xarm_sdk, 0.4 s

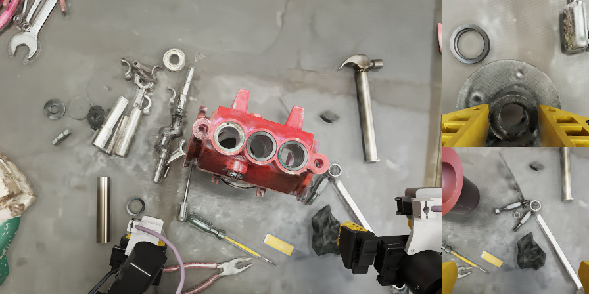R 272 -268 314, 45 2 -89, 2 -100 -1, 94. L 216 118 50, 37 -9 -92, -26 -97 -1, 37. Camera 349 9 808, 9 -8 -99, -2 -100 7
right.set_servo_cartesian([272.3, -268.5, 314.0, -179.3, -27.1, 1.0])
right.set_gripper_position(850)
left.set_servo_cartesian([216.2, 118.2, 50.5, -179.2, -22.7, -15.4])
left.set_gripper_position(339)

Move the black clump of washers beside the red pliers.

right.set_servo_cartesian([272.4, -268.5, 314.2, -179.3, -27.1, 1.1])
left.set_servo_cartesian([206.5, 119.7, 26.1, -179.6, -22.2, -15.1])
left.set_gripper_position(197)
